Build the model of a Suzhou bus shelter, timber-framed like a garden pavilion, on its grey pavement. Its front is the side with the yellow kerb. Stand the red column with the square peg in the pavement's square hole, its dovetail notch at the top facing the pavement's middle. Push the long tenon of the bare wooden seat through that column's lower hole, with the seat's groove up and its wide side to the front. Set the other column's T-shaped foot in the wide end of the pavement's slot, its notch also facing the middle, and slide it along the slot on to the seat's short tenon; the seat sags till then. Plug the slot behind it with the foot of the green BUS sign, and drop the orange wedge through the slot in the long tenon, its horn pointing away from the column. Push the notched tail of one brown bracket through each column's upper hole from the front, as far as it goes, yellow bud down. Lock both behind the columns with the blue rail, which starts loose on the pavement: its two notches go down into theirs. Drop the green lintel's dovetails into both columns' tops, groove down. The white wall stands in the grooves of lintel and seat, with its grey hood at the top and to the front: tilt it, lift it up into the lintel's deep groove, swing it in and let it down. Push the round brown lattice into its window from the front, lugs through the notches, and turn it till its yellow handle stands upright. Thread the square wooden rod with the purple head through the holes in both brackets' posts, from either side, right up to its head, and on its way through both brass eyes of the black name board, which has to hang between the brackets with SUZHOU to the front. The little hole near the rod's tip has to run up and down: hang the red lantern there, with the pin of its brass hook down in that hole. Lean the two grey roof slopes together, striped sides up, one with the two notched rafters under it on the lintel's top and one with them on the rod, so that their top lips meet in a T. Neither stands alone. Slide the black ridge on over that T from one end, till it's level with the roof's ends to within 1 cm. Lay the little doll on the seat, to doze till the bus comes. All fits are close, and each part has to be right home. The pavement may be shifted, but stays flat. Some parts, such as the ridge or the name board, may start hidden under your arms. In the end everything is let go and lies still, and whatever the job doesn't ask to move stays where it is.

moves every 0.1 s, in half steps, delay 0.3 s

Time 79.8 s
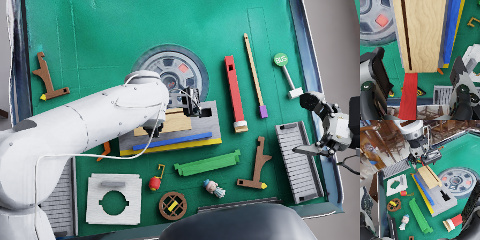C581 R555704283403505524524526593120e645659205 L481753291503600503513502401079e439635252

hold
hold
hold
R498504502495504493460 L507486507509506495460
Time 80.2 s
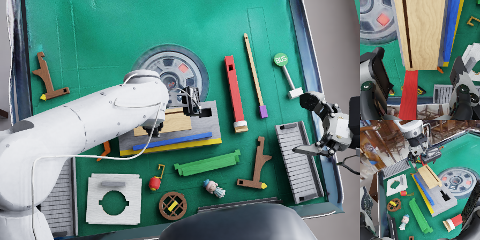C581 R555704283403505524524526593120e645659205 L481753290503600502513502401079e438634251

R497506504490510486460 L512474514520510491460
R494512511483516477460 L516466517522512487460
R491522519479522470460 L514464514522512487472
R480542537473526465469 L512438524529516482484
R471562552470530461483 L514414529536524478494
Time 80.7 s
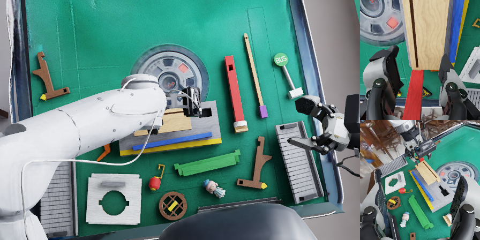C581 R555707284406517530534531589078e645658204 L483749293509599513507512401037e434630248

R462570557472526463495 L505392529538526476500
R454574557473522467500 L496384524536526478500
R453576563476522472500 L487378520536526478500e410476420
R451574565478522474500 L483378517536526479500e408490416
